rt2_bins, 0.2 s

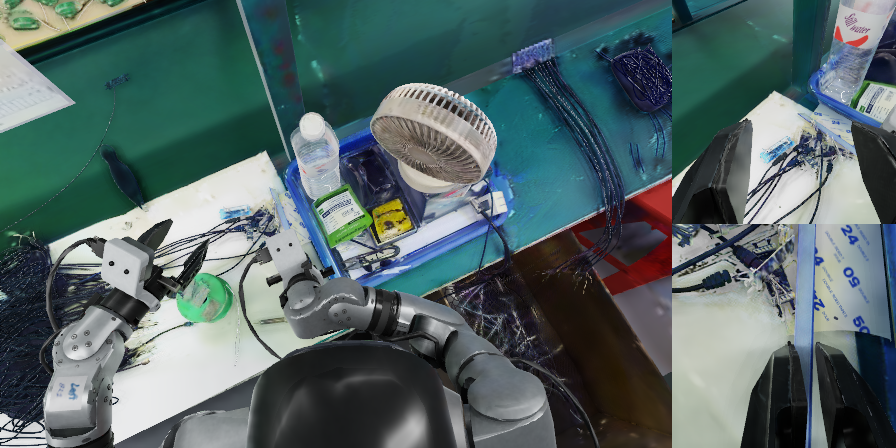R 234 75 11, 61 14 -78, 33 -94 8, 10. L 243 210 184, 80 -48 -35, -52 -86 0, 55. Camera 109 14 720, 24 -2 -97, -8 -100 0

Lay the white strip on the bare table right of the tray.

0 129 130 130 130 127 128 242 128 128 128 128 128 128 76
